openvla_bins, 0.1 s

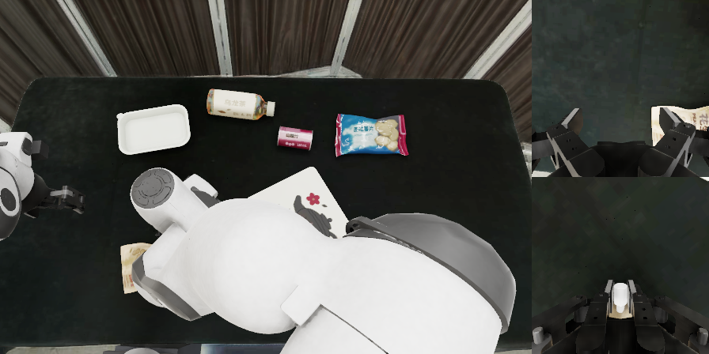R -174 136 843, 0 37 93, 77 59 -23, 16. L -430 69 730, -1 37 93, 99 -9 4, 85. Camera 872, 1 -37 -93

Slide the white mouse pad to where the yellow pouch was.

128 129 130 128 128 128 1 127 127 128 128 128 128 255
